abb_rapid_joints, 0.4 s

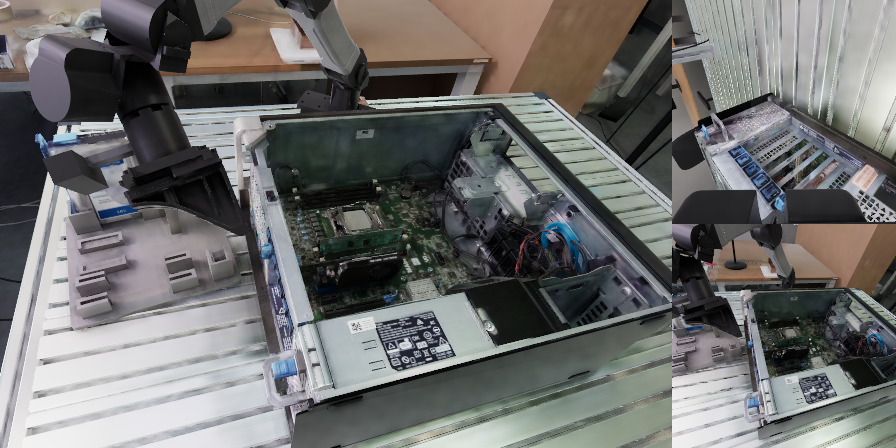R joints -15 134 121 -53 -46 46, 518 13 167, 47 63 -62, -55 -35 -76, 0. Camera 799 167 512, -68 -12 -72, -29 95 12
MoveAbsJ [-14.8,133.8,121.2,-52.5,-46.5,46.1], vmax, fine, tool0;
g_MoveTo 0.0;

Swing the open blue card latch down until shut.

MoveAbsJ [-12.7,133.9,121.3,-50.1,-45.6,49.1], vmax, fine, tool0;
